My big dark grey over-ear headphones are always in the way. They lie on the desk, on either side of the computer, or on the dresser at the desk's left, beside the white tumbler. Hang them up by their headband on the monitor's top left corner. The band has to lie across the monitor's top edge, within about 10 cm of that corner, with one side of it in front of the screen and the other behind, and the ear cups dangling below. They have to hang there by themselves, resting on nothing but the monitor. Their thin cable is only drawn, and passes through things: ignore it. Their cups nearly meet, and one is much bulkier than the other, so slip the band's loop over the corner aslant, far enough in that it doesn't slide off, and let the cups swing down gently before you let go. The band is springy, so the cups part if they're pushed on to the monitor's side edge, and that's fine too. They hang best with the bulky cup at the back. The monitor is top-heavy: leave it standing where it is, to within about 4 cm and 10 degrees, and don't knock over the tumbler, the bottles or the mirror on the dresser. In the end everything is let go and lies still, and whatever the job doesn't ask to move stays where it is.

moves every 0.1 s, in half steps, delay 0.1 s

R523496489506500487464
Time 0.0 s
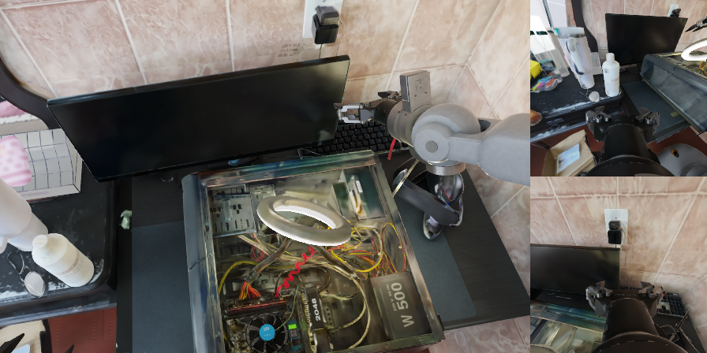C559 R549673403474558577595501532102e631585294 L396711285517558580598499480102e444682160

R543494478512502472464
R550494469514502468473
R548494467514500468491
R548494467513500466500
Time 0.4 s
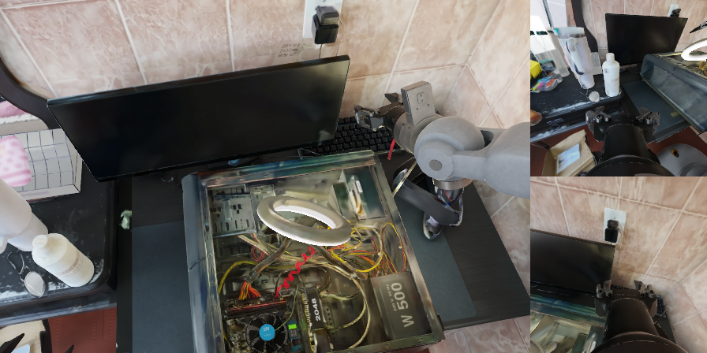C559 R559671399487554583593477529067e631582292 L396711285517558580598499480102e444682160

R548496467513502466500
R546496465515500466500
R548496465514500468500
R550498467514502468500
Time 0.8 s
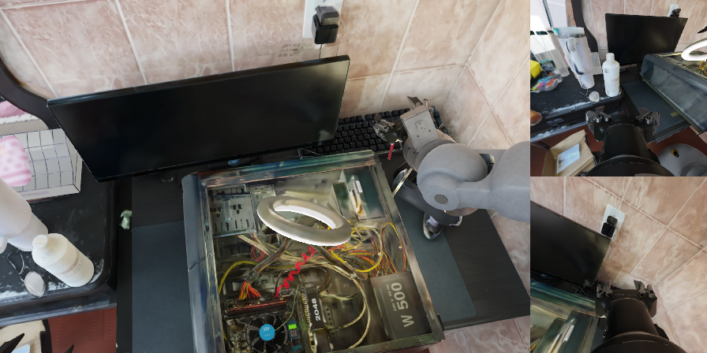C559 R570669393501546589585452524067e630578290 L396711285517558580598499480102e444682160

R550496469513502466500
R548500465511500466500
R548496467514500468500
R550502465510498468500
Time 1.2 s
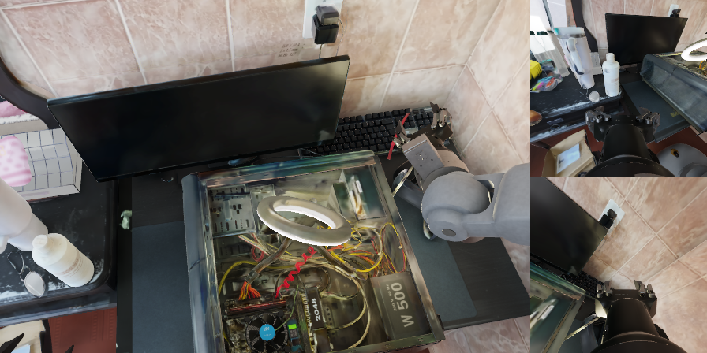C559 R580667387512533594571431515067e628575290 L396711285517558580598499480102e444682160

R549510461506496471500
R548514457504496473500
R548520451501494476500
R545526447495490478500
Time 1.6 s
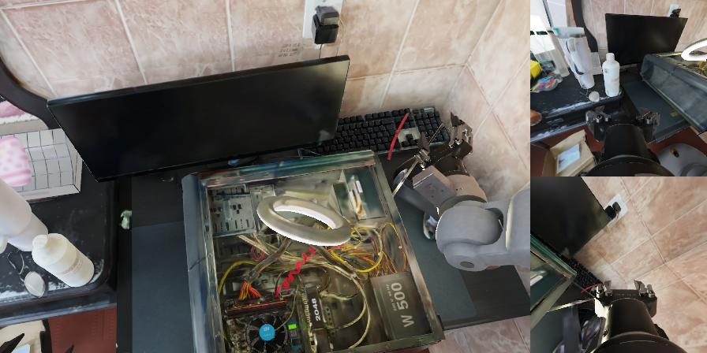C559 R589668379514527595555418515067e628574288 L396711285517558580598499480102e444682160

R549530445493490481500
R531522465494494489500
R527526464491494491500
R528528454488488490500
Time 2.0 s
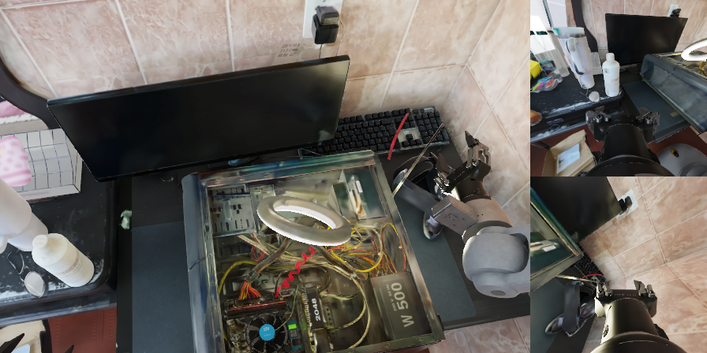C559 R596673371510530595545414522067e630571284 L396711285517558580598499480102e444682160

R528528458491492491500
R529528460489492491500
R528536452485486492500
R530534453485488494500
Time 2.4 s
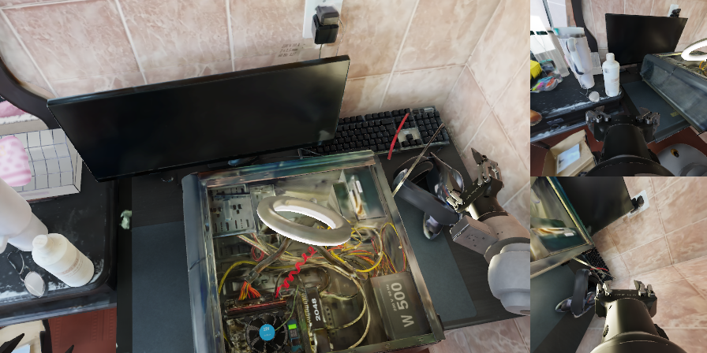C559 R601680362503538593538414534067e629567280 L396711285517558580598499480102e444682160

R530536453483490494500
R527538448481486493500
R529538449481486493500
R531540449481488495500
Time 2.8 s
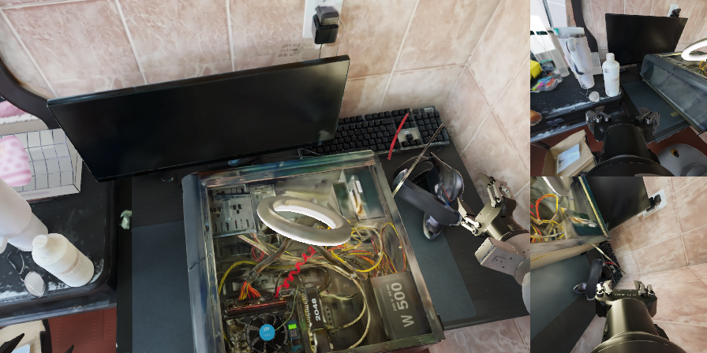C559 R606689351495551586530419550067e625562278 L396711285517558580598499480102e444682160

R531538451483486494500
R530536455483488494500
R524522472489494495500
R517518479491494495500
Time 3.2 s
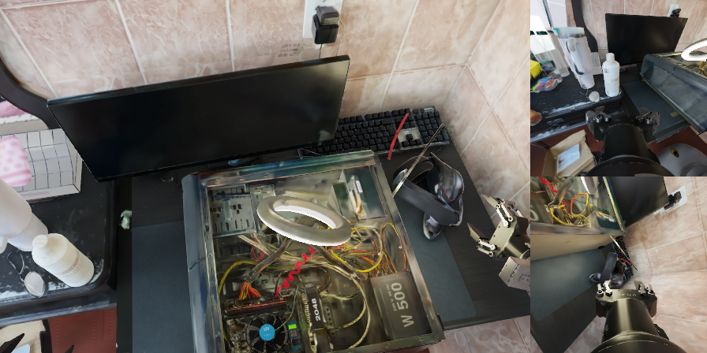C559 R610694344491558581524423559067e623560278 L396711285517558580598499480102e444682160

R515520476492492497500
R515518478492494497500
R516516482492496497500
R510512486494496497500
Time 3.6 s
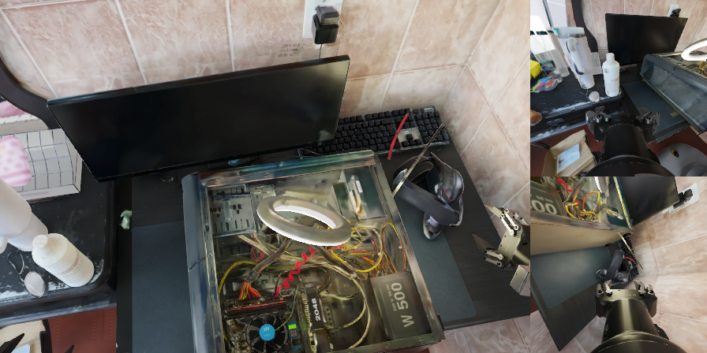C559 R612698339488564576520427565067e621560279 L396711285517558580598499480102e444682160

R510510488495496497500
R507510489
R509510489496496499500
R509510489496496499500
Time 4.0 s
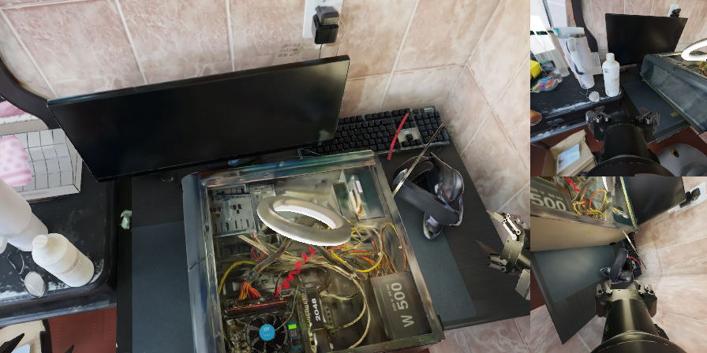C559 R613700337486566574518428567067e621560279 L396711285517558580598499480102e444682160

R509506493
R505504495
hold
hold
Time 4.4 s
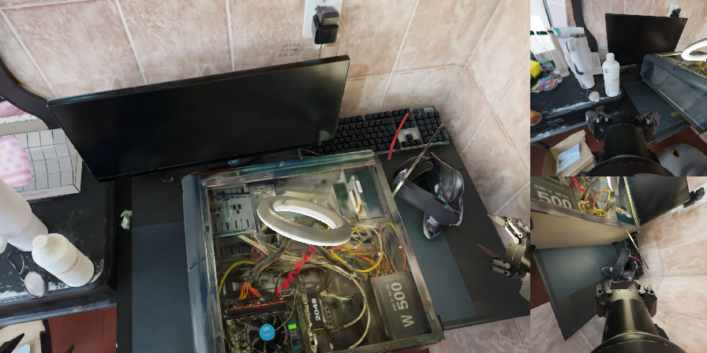C559 R614701336486567573516428568067e621560280 L396711285517558580598499480102e444682160

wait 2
R485510522496512501507
R470520547494524503507
R447520552497522506506
R448524548497522506500
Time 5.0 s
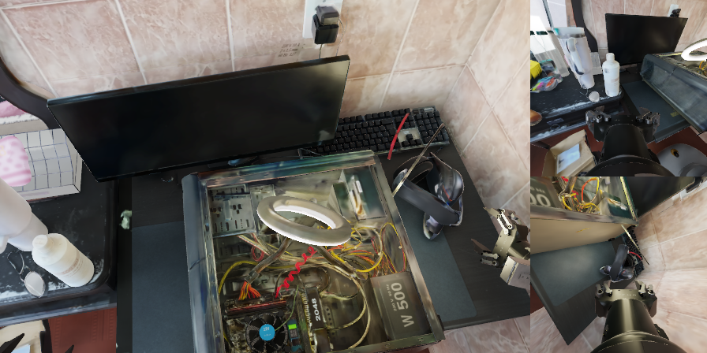C559 R611704343497568573527430566073e621563283 L396711285517558580598499480102e444682160

R453528539497524506500
R456528534501524506500
R461532526503524506500
R462536519503522506500
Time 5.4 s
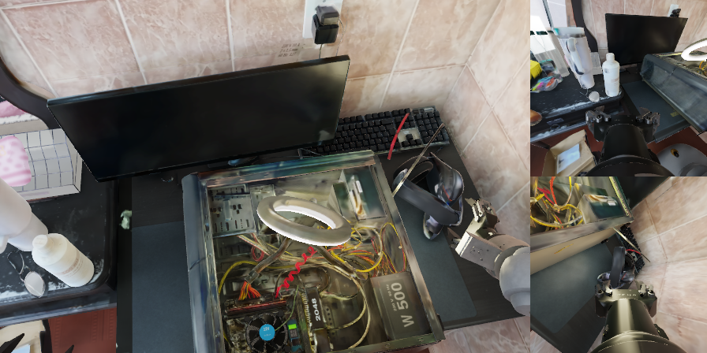C559 R605710350509568573541431560073e624571290 L396711285517558580598499480102e444682160

R466536517503522506500
R470536516503522504500
R480532519503512504500
R489528524
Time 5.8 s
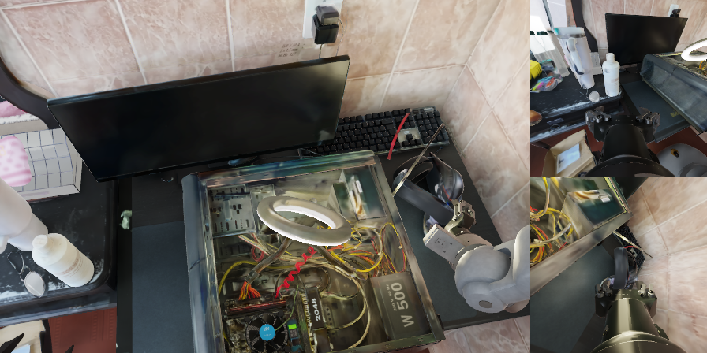C559 R600717354517567572551431552073e625583298 L396711285517558580598499480102e444682160

R501522524
R501518522
R501514518
R499508510
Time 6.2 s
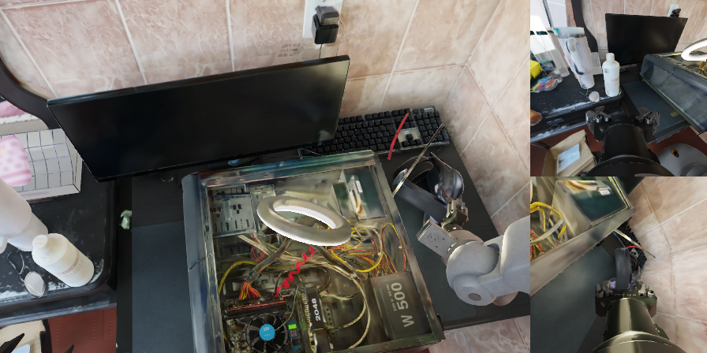C559 R601720357517567572551431551073e625586301 L396711285517558580598499480102e444682160

R499506508
R497508510
R498510514
R498510512
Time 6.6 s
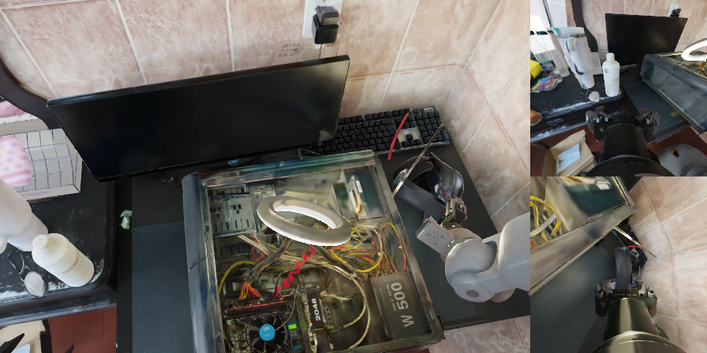C559 R601722359517567572551431551073e624588302 L396711285517558580598499480102e444682160

R499508510
R497504506500500500460
R497500505500500500460
R496498503500500500460
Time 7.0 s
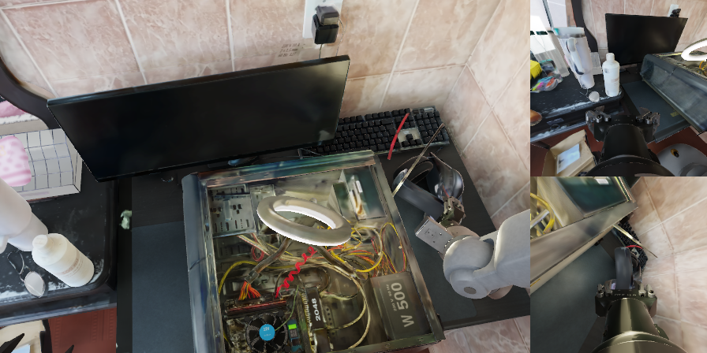C559 R601723360517567572552431551047e624589302 L396711285517558580598499480102e444682160

R498500500500500500460
R498500500500500500460
R498500500500500500460
hold
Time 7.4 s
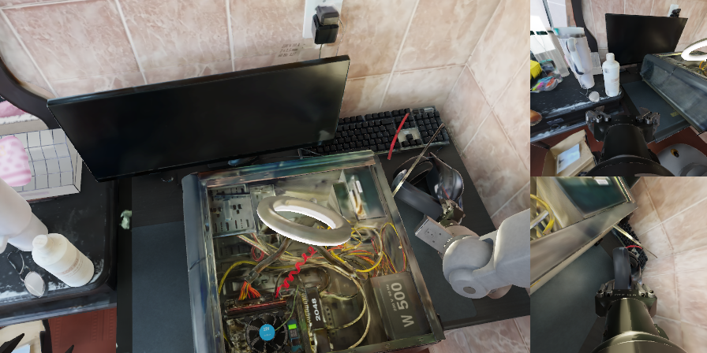C559 R601723361517567572552431551047e624588302 L396711285517558580598499480102e444682160

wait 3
R504486483492500501490
R507474467486500500490
R510464456484502500490
R512462458486502502490
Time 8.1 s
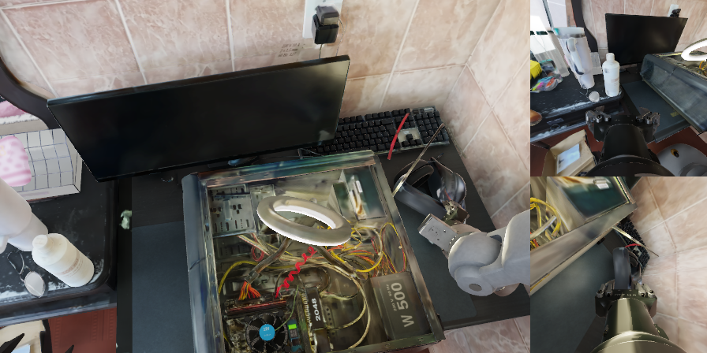C559 R602720355517573566552436557047e625581297 L396711285517558580598499480102e444682160

R513454464486500504490
R513450464486498504490
R516440468488496504490
R516436468488496504490
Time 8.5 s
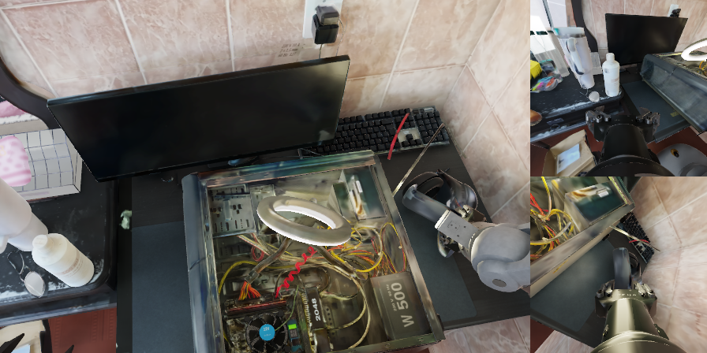C559 R604712346514581557552445565047e626568283 L396711285517558580598499480102e444682160

R518428469488496504490
R518424471489492506490
R520422473489492506490
R522420473489494506490
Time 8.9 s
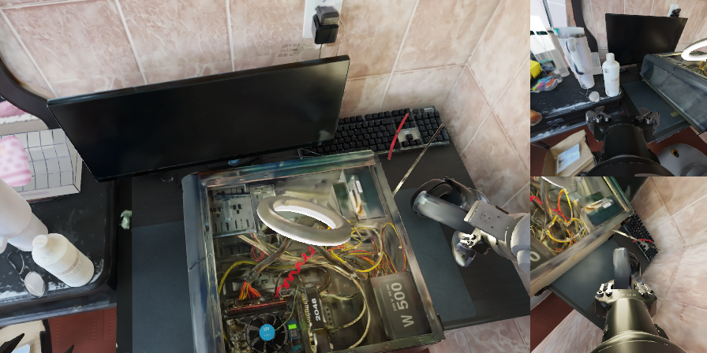C559 R607699338507588548551456574047e623554266 L396711285517558580598499480102e444682160

R514448488
R511476507
R503496504
R503498504
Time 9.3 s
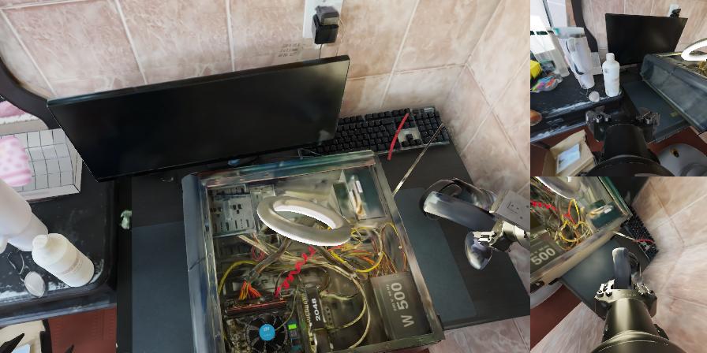C559 R609692336506589546551458575047e620549256 L396711285517558580598499480102e444682160

R503496504
R501496504
R501498504
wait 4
R497468506505496493490 L522474515500512502460
R493436511509492489490 L542448528499524504460
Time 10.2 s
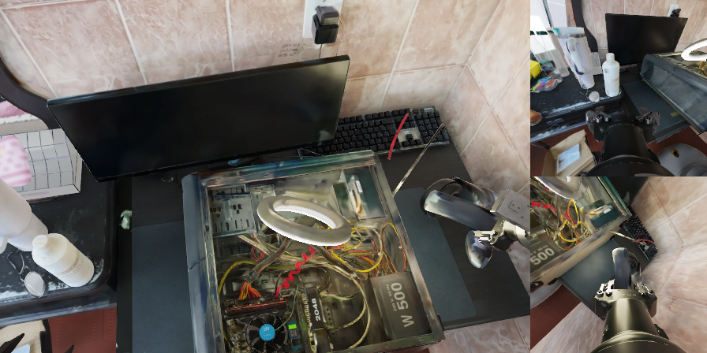C559 R609690337507588547549456575047e618547254 L398710285519558579597499478093e440680160

R486422514510490488490 L552432537501530504460e417456502
R484424512509488489490 L550434537501530504465e413446502
R481428511509486489490 L547446536499528504477
R480428513510486488490 L550444537500528502488
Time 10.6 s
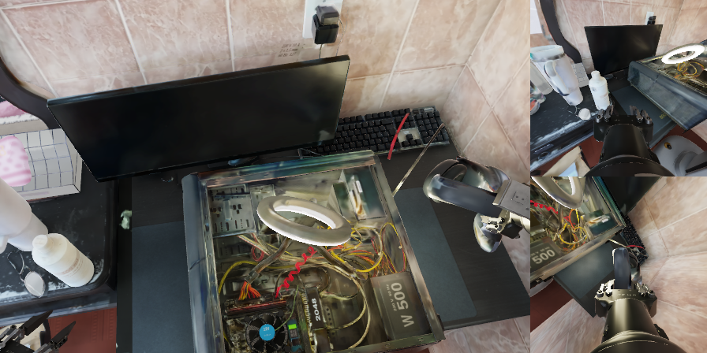C559 R606673340510583554538446576047e610542242 L409695294535558573589502455040e423671163

R475430510510486488490 L548442540502528500500e415446526
R473432510509484491490 L544442540502528500500e411432529
R471436508509482491490 L539452535500526500500
R469436510509482491490 L539452535500526498500
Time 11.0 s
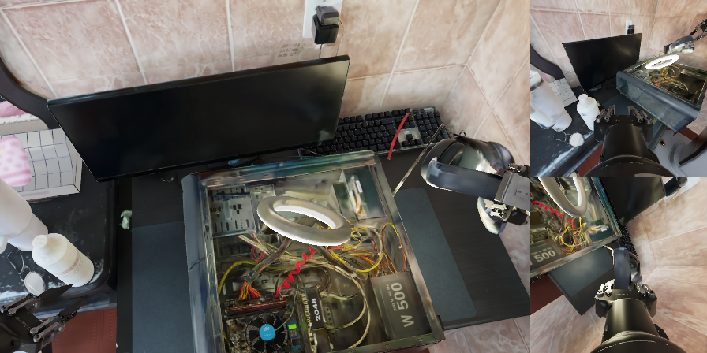C559 R601661342509580560526440576047e606540232 L418684301548557567580502440039e409662169

R463438509509482493490e511508448 L540450537502524498500e430438546
R461440512509480493490e523514450 L538448537502524498500e433428544
R455442512509478495490 L537456533500522500500
R455444512509478495490 L537454533502520498500
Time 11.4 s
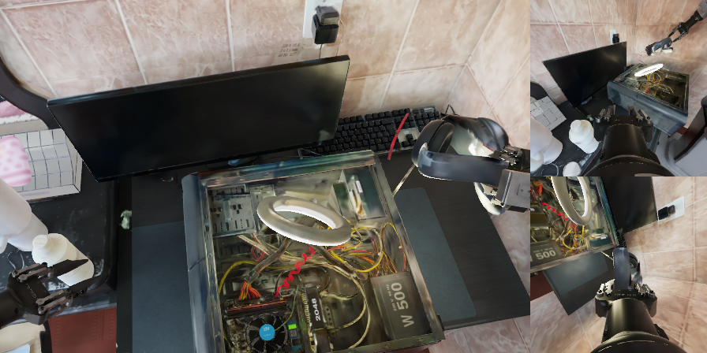C559 R592649344503575566510434575047e607541222 L427672309561555557567501426039e395650181

R455446512511478494490 L541452531502520498500
R455448510511478494490e520514473 L539454531502520500500e457434553
R451454509509478495490e525516478 L540456529502520500500e463430550
R445454510510476497490 L538460527502518500500
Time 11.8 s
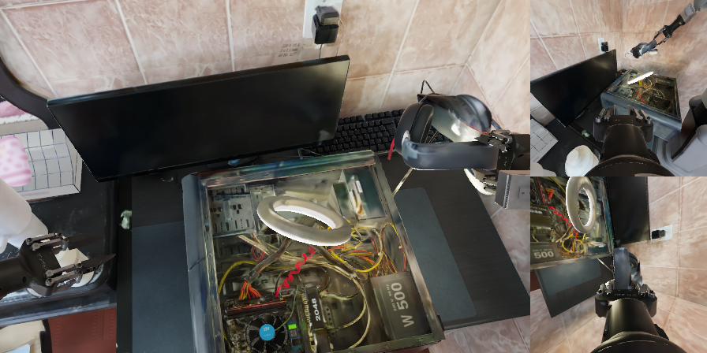C559 R582639346495571570495429571047e608543217 L437663315570553548556502417039e387639192

R443458510509476495490 L538458527502516500500
R443460510507476495490 L540458525500514500500
R441464508507474495490 L542458522500514500500
R441464510510474497490e519506503 L541458520500512500500
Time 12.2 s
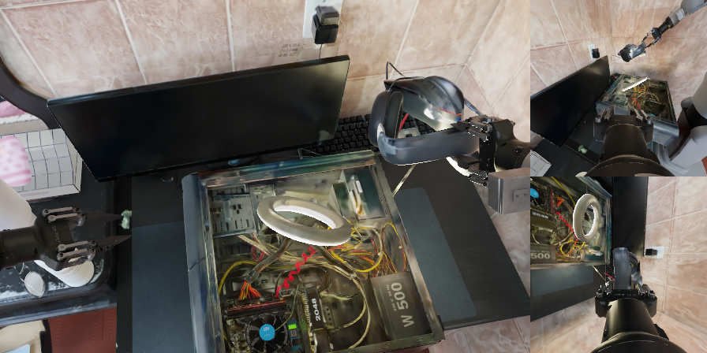C559 R571633347486568572481427565047e610543216 L444655319574553541547502412039e383630201

R437470509510474497490e518506510 L541460520500512502500
R434472507509474495490 L543460518499512504500
R432476508509474495490 L545460516499510504500
R430476508509474495490 L546460514499508504500
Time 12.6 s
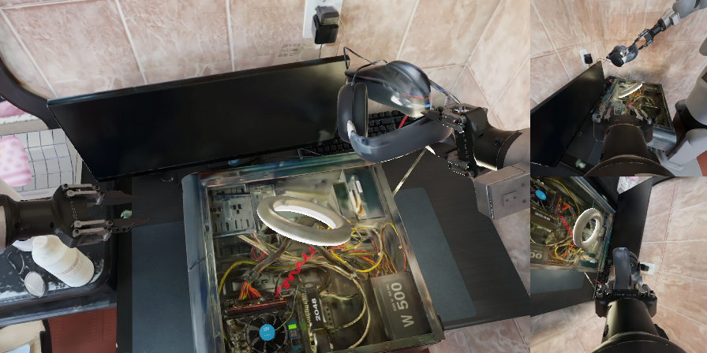C559 R558628348474564572466424555047e611544219 L454646323576554534540502408039e382620210

R430480506507474495490 L546460512497508505500
R428482506507472495490 L548458513497508506500
R428486506509472495490 L548460513497508508500
R426488504509474495490 L548460511495508509500
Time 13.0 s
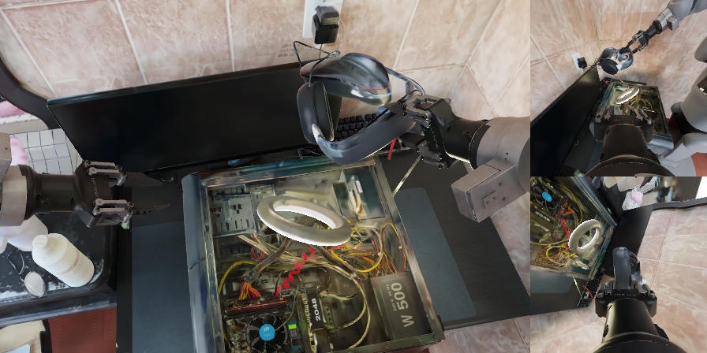C559 R541624349461561569451423541047e610542224 L465638325576559528534501406039e382609220

R456494502504486497490 L527476508497504505500
R456494502505486495490 L527474508497504505500
R440494504507480493490 L538470509493504509500
R452496503505484495490 L533474505495504509500
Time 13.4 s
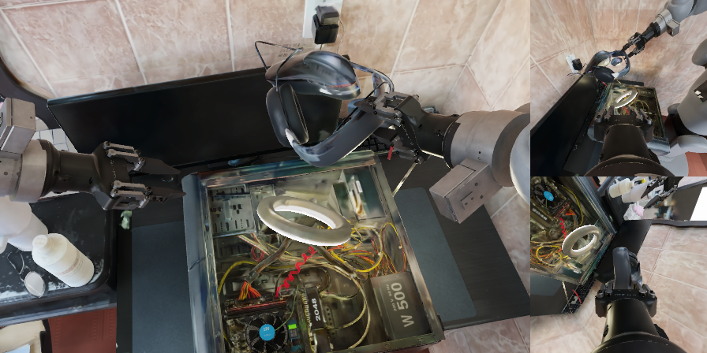C559 R532624349456560566444423532047e609541229 L471633327574563523531499405039e384601226

R454498502505484495490e498498531 L531474508495504507500e522438529
R439498500507480493490e495496537 L538470511491506509500e534418538
R452496501506486497490 L530474510495504509500
R456498500506486497490 L524478511493502507500
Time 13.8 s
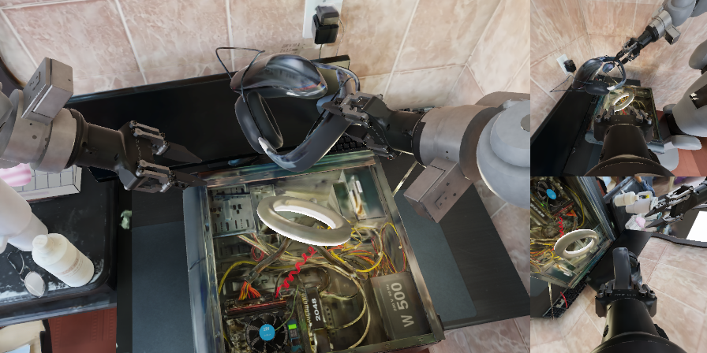C559 R522624349450560563438425522047e606540235 L478627328571568518528496404039e390588234

R452500501505484495490 L528478512491502509500
R449500499505486493490 L534474511493504511500e549420531
R472498502503492495490 L515484508497502505500e540436509
R478498501504494497490e511504523 L507488509497502506500
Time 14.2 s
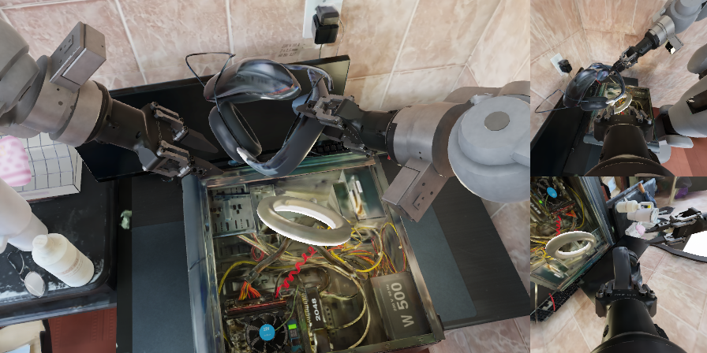C559 R514624348447560560433427514047e604539240 L484623329568572513526493404039e396578240

R478498503504494497490e514506526 L509490509495502505500
R474498500504494499490 L517486508495502505500
R480498501504494499490 L511490507495500505500e542448508
R484500500 L511492507e547444502
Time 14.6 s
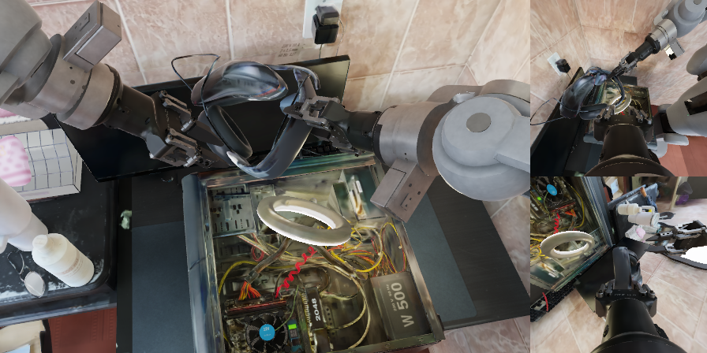C559 R509625348445559559431428509047e604539243 L487621330566575509524490404039e402570242

R488500502502498498490 L503492508499500504500
R488496502e511506519 L503496506
R488496502502498498490e517508520 L506494503498502502500
R488496502500496500490 L506496503496502503500e539462503
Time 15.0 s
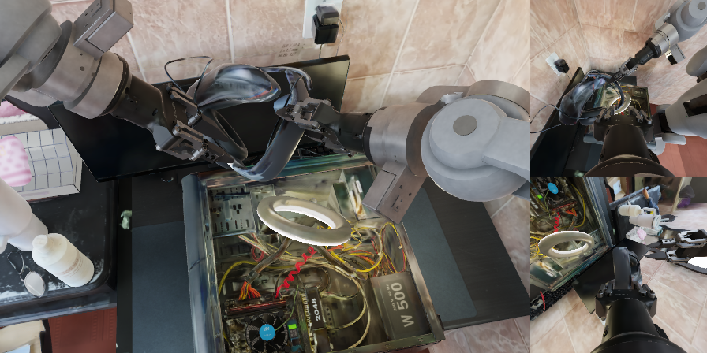C559 R507625348445560559430429507047e604539245 L488620331564576507524489404039e408563242

R490496501 L507494505e545456502
R494496503 L499496504
R498496502
R501498504
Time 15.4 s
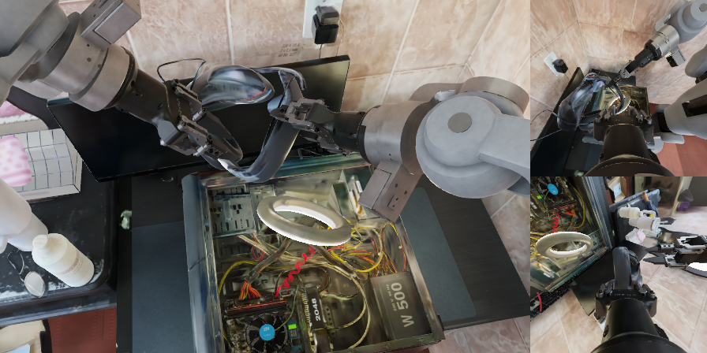C559 R506625348445560558429429506047e604540247 L488619332564577506524488404039e412559242

R501498504
R501498504
R501496504
hold
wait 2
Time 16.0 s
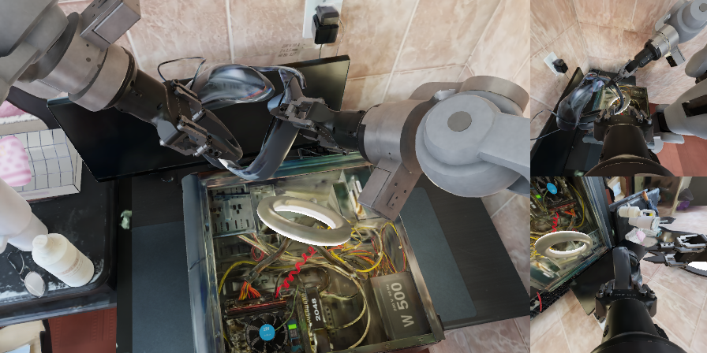C559 R506625348445560558430429506047e604540247 L488619332564577506524488404039e412559242

hold
L514518500498494498500
L528536498497490496500
L533546491495490497500
L531544490495490497500e513486492
L527536492e524478497
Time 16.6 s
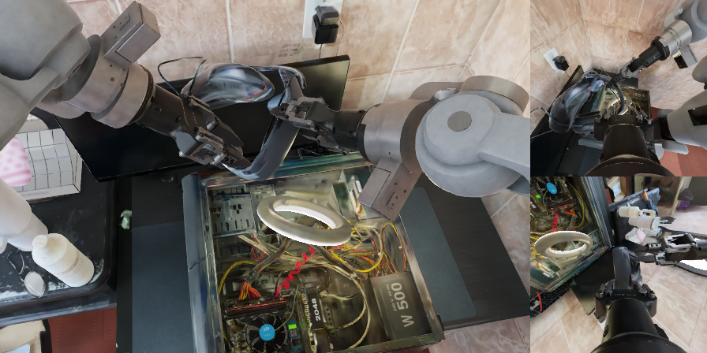C559 R506625348445560558430429506047e604540247 L495626332566575510531486406039e412559242

L522534497
L512520498
L512518498
L514516502e525482505
